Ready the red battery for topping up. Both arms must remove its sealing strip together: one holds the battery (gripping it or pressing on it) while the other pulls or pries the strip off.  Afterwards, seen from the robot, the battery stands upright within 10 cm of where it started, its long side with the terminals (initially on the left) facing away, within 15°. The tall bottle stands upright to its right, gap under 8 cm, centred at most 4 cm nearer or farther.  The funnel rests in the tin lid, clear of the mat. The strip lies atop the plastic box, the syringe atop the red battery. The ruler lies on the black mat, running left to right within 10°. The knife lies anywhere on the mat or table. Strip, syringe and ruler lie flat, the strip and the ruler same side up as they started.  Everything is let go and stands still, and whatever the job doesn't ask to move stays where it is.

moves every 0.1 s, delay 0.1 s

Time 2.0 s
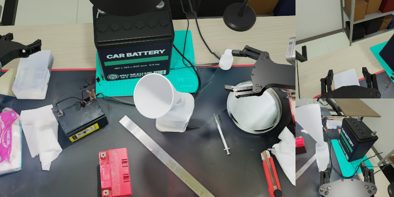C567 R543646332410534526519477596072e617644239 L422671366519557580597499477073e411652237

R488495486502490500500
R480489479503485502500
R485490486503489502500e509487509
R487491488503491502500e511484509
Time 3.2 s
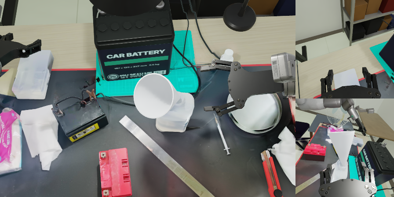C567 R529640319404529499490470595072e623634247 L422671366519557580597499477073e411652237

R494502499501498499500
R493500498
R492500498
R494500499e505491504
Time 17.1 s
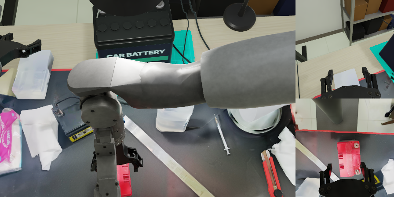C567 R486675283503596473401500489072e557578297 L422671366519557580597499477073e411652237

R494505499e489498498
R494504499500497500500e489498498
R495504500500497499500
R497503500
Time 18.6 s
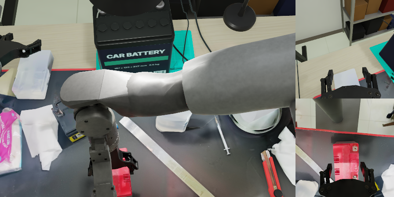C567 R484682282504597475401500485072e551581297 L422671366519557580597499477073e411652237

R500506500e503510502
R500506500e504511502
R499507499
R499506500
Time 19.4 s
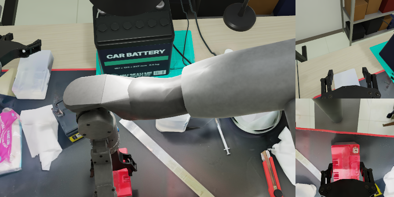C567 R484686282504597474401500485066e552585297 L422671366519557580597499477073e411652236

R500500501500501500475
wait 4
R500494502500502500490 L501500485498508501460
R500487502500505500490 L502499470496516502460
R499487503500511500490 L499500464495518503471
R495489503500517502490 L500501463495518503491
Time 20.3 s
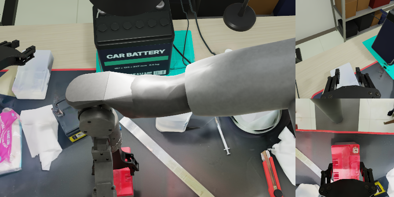C567 R485685283504596474400502492066e553585298 L423670359531560574593499463037e404647232

R495493504500519502490 L501502462495518504500
R496494504500518501490 L501501463495518504500
R495495502500510501490 L500501477497510502500
R495495501500510501490 L500502477497510502500
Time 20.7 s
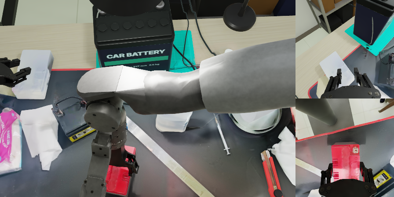C567 R484684285497597474402501518066e558584298 L425670344545565561581499441032e394635225

R494495501500515502490 L504500468496515503500
R496495501500511502490e511506502 L500500476497510503500
R496496501500510501490e511507502 L502500476498510503500
R494496500499514501490 L505500467497515503500
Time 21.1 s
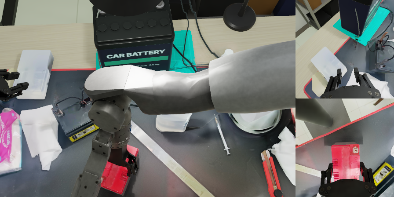C567 R484684286492597476406501535066e561585299 L426670334552569550570499428032e389628222

R494495500500511502490 L503500474497512503500
R495495501500511502490 L504500474498511503500
R495495501500514502490 L507499468498513503500e490472490
R495495501500511502490 L505500471498511503500e491471492
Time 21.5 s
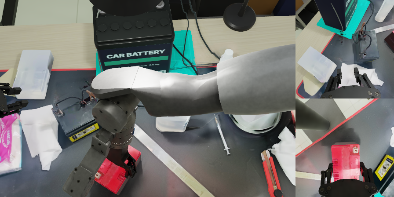C567 R483684287488597478415501553066e565587299 L429669322558572537555499416032e387621218

R495494501500510502490 L505502470497511504500
R494495501500513502490e510512500 L509501466497513504500
R495495501500512501490e510513500 L508501470498512503500
R494495500499511502490 L509500470499512503500e499492490
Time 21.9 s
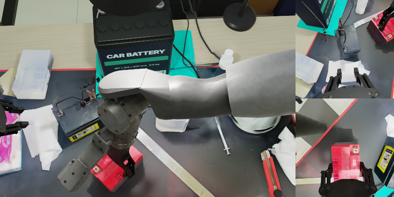C567 R483684288484597482426501568066e568590299 L432669310560577524540498408032e384613214

R493494500499512502490 L511500467499513503500e499492489
R494494502500512502490 L511501466498513504500
R495495501500511502490 L510500469498511503500
R494495501500510502490 L510499473499510502500
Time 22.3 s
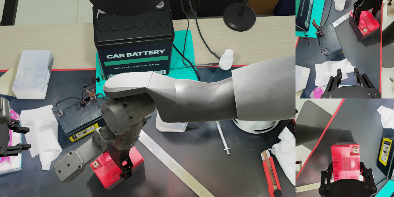C567 R483684289481597485440501580066e571594299 L436669297559580512522498403032e385611210

R494494500500508502490 L508499478500509502500e500493493
R494494500500506502490 L506499482500507502500e498488495
R495494500500504502490 L504501485499505502500
R494494502500510502490 L503501492499503501500
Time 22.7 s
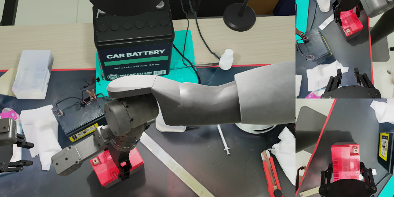C567 R483684289479597487450501587066e573598299 L439669288558582505511498401032e385610207

R493494503500517502490 L501500498
R493495503500518502490
R493495501500518502490 Le498488501
R492496501500517503490 Le497486501
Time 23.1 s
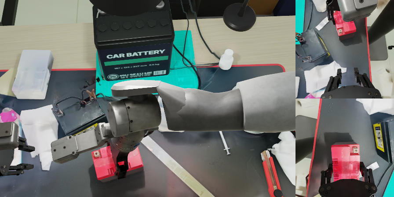C567 R482684291477597494477501597066e575604298 L440669288558582504510498401032e385609207

R493497503501516502490 L499502498
R496499504502509501490e497485503
R496500504
R494498501
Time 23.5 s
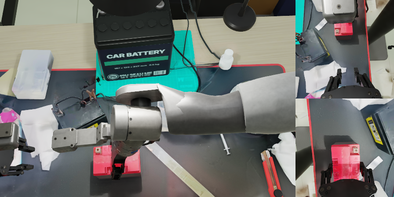C567 R482686292476597497492501600066e575603298 L440669287557582503509497401032e384606207

R494498500 Le499492501
R495499500e494480503 Le499490501
R495500500e493475503
R498500501
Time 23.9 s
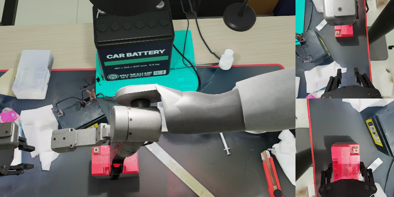C567 R481686292475597497492501600066e574600299 L440669287557582503509497400032e384604207

R498500501
hold
hold
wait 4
R498499501501499501514
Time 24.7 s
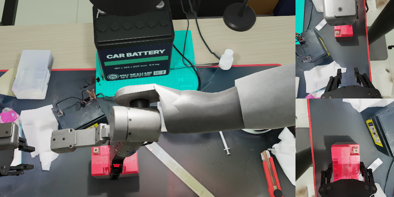C567 R481686292475597497491500600066e573597299 L440669287557582503509497400032e384604207

R498499501501499501508
R499499501500500501506
hold
hold
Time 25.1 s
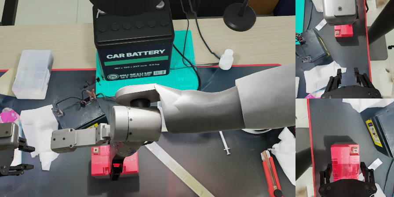C567 R481686292474597497491500600072e573597299 L440669287557582503509497400032e384604207

R498499500
R498499500
R499490500
R499480500
R505482501500499508460e521480497
R510489501500499515460e541485492
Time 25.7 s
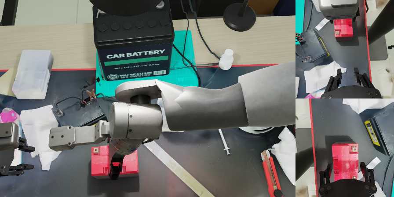C567 R481682292471596497491501600066e576595299 L440669287557582503509497400032e384604208

R517497503500500514460 L514504502
R513499500499500513461 L528509503
R510500499499501511473 L532511499
R510501498498501511490 L532511499
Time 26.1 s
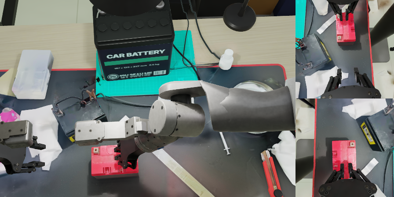C567 R486679293451587496491499600000e593593294 L448671289557582504510498401032e383601213

R510501498498500512500 L534512501
R511502499499500511500 L532512500
R510503499499500511500 L527511498
R509503499498500510500 L523510498
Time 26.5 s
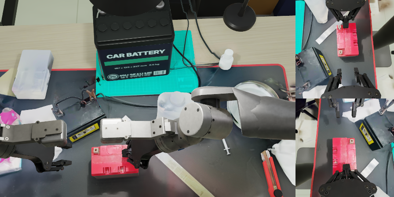C567 R489680293438579495490499600000e603596290 L460675291558582504510498401032e382596223

R509503499498500508500 L519508499
R506502500499500507500 L515507499
R503502500500501504500 L508504498
L507504498
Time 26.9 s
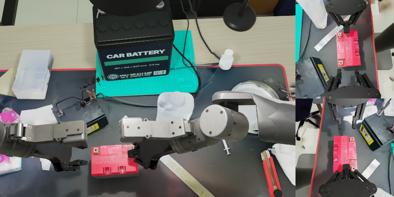C567 R492680293430571493490500600000e609598285 L467677291557582504510498400032e383592231

L508504500
L508503499
L507502499
L507503500
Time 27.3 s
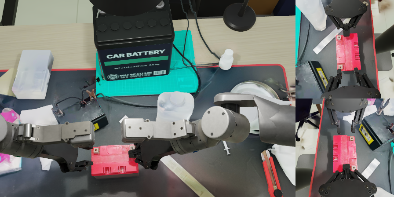C567 R492681293430571494491500600000e610598285 L470679291557582503510497401032e384591235

L506503500
L506503500
L503501500
hold
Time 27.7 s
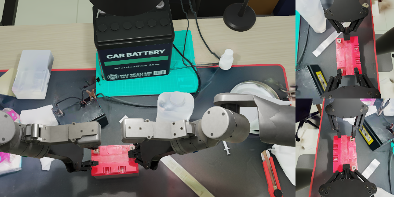C567 R492681293429571494491500600000e610598285 L473680292557582503509497400032e384590238

hold
hold
R502504499 L503501498
R503509498 L506503495
R503509498 L505504495
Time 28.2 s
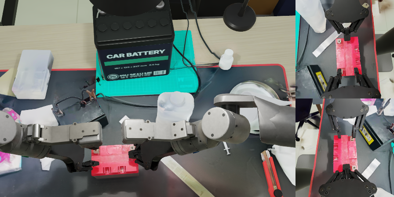C567 R492681293429570494491500600000e610599285 L474680291557582503510497401032e384590239

R502507500 L502504497
R502505501 L501504499
R502506501 L500504499
R504507501 L499504499
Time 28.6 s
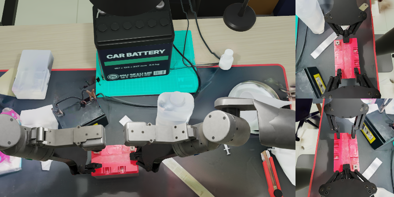C567 R492683292429570494491499600000e610600285 L475681290557582503509497400032e385590240

R506509501 L499504500
R507511501 L499504500
R508512501 L499504500
R509514501499502497500 L499503499
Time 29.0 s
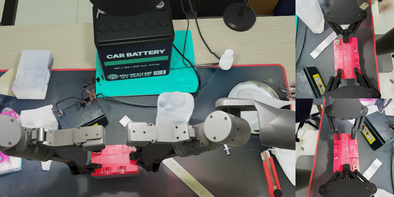C567 R492684293428569493490499599000e611600284 L475682290557582503509497400032e385590240

R510516501499502497500 L499502499
R510516501499501496500
R510515501499501496500
R511515501499501496500
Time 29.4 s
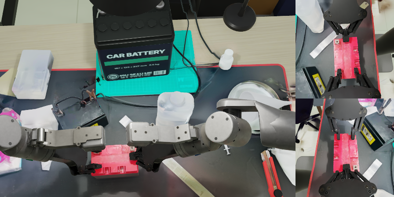C567 R492684293427568494490499600000e611601284 L475682290557582503509497400032e385590240

R511515501499501496500
R510515501499502495500
R510515501499502495500
R511515501499501495500
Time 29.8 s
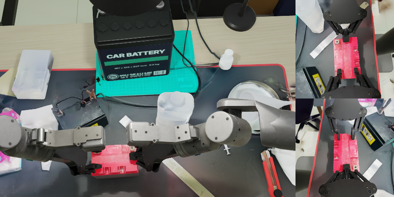C567 R492684293426567494490499600000e611601284 L475682290557582503509497400032e385590240

R511515501499501495500
R510515501499501495500
R510515501499501495500 L500501500500501500478
R511515501499501495500 L500501500500501500478
R511515501500501495500 L499500500500500500486
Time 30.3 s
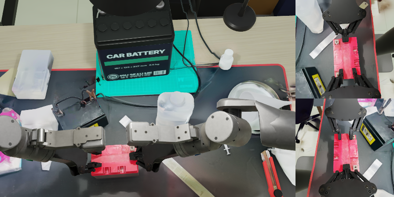C567 R492684293427567493490499600000e611601284 L475683290558582503509497400020e385590240

R511515501500501495500 L499499500500500500494
R511515500499501495500 L500500500500500500494
R511515501499502495500 L500500500500500500493
R511515501499502495500
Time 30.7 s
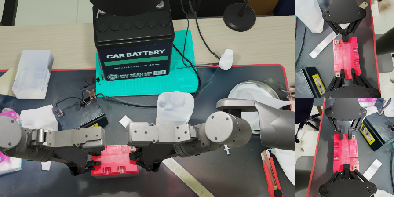C567 R492684293427568494490499600000e611601284 L475683290558582503509497400016e385590240

R511515500499501496500
R511515500499501496500
R511515501499501495500
R511515501499502495500
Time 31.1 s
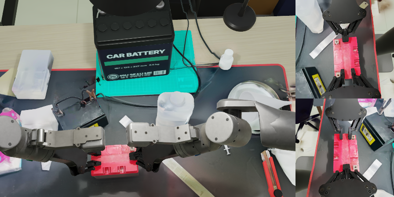C567 R492684293426567494490498599000e611601284 L475683290558582503509497400016e385590240

R511515501499502495500
R511515500499501495500
R511515500499501495500
R511515501499501495500
R508510500499501495500
R506504500499501495500
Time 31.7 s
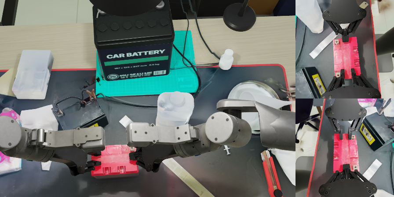C567 R492684293427568494490498600000e611601284 L475683290558582503509497400016e385590240

R504499500499501496500
R501494500
R498495488
R496496478
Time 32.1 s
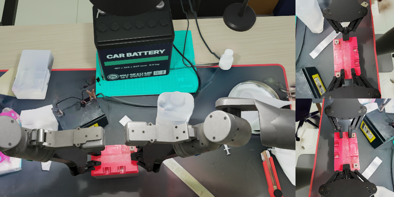C567 R493683292429571494492500600000e611600284 L475683290558582503509497400016e385590240

R498499481
R501503492
R502506500
R502507501
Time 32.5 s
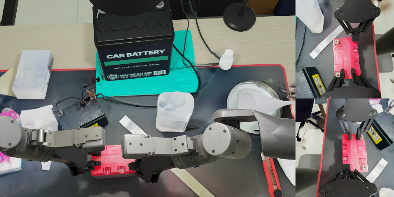C567 R492683286429571494491500600000e611600284 L475683290558582503509497400016e385590240

R501506501e501507498 L500499500
R501504500e501506498 L500496500
R502504500 L500494500
R503504500 L501493501
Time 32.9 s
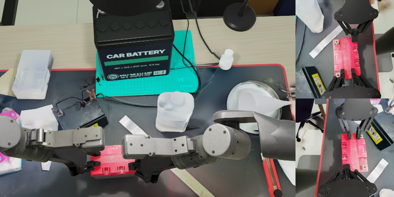C567 R492683287429570494491499600000e612602283 L474682290557582503509497400016e385590240

R503504500 L501492501
R503504500 L499490501
R503504500 L498488501
R503504500 L498489502
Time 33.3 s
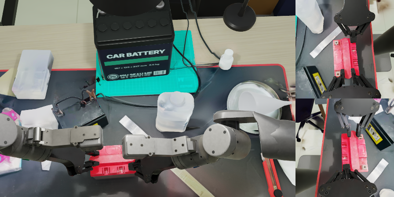C567 R492683287429570494491499600000e612602283 L474679290557582502509496400016e384590238

R503504500 L499491502
R503504500 L499492502
R503504500 L499491502
R503504500 L499491502
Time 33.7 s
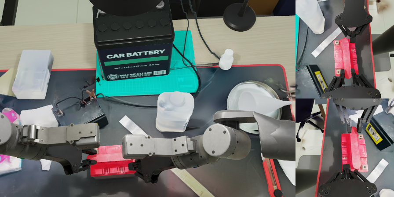C567 R492683287429570494491499600000e612602283 L473676290557582502509496400016e384590235

R503504500 L499493502
R503504500 L500497502
R503504500 L501498501
R503504500
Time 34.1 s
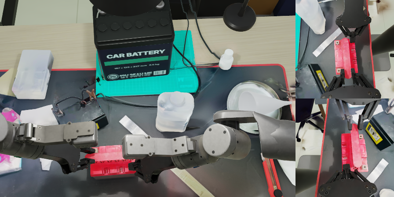C567 R492683287429570494491499600000e612602283 L472674290557582503509497400016e383591233

R503504500
R503504500 L501499502
R503504500 L501499502
R503504500
R503504500
R503497500 L493491510500495500490
R503489500 L484482519500490500490
R501483501 L480477526501488500490
R500487502 L488484518501492500490
R506494504500504498500 L488485517501492500490
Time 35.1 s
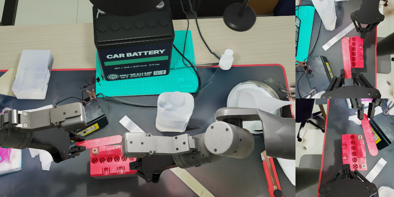C567 R493680286429571494491500600000e613600282 L467668296556582509521497402016e383592229

R512497506500507497500 L483481520500490500490
R514495507500508497500 L480478525501488500490
R509497505500505498500 L487485517501492499490
R510502505500506497540 L487486517501492499490
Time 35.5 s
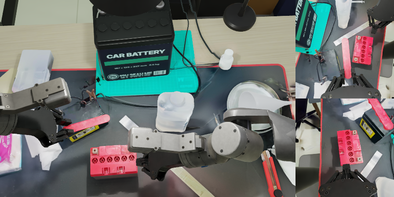C567 R497678288432573500500500600000e616599280 L461661304555582517534497406016e382592226

R515507508499510495540 L482484521500489500490
R517508508499511495532 L478481526501487500490
R511505504500506497512e506506492 L486487517501492500490
R508505503499507497500e504508494 L484492518501492500490
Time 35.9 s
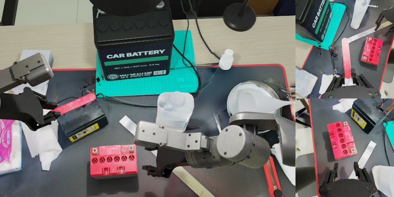C567 R502681292437577508513500599040e618599278 L454655311552582525547497412016e382593225

R509508505498510496500 L478494523500489500490
R511509504498511496500 L473494527500487500490
R507506502499506497500 L484496517500492500490
R505506501499506497500 L484503516500493500490
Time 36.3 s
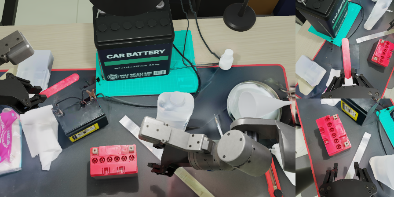C567 R506684294442580515526501597041e619602276 L445653320548582532559497420016e382592226

R505508504499510496500 L478508521500490500490
R505509502498510496500 L472511523500488501490
R502506500498506497500 L483508514499492500490
R503505501498506497500 L485512513499492500490
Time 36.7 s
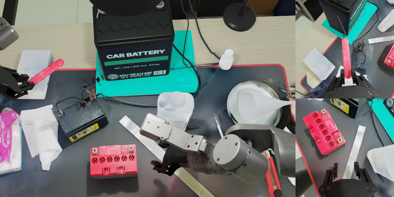C567 R509687296449583521538500592041e618605277 L437655328543582539570497428016e382591228

R504507503498509496500 L481519518500490500490
R505508504498510496500 L477523519499488500490
R502505502499506498500 L485516511499492500490
R502505502498507498500 L487518511499492501490
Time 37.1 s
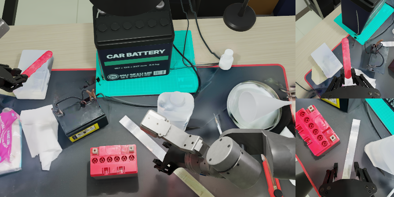C567 R511689297456586525550500587041e616607278 L429661334537581545579497439016e383591231

R503506503497510497500 L485525515500489500490
R502507504498510496500 L482530515499488500490
R500504502498506498500e494511502 L488522507498492500490
R499509501498504499500e496512500 L489521508499493501490
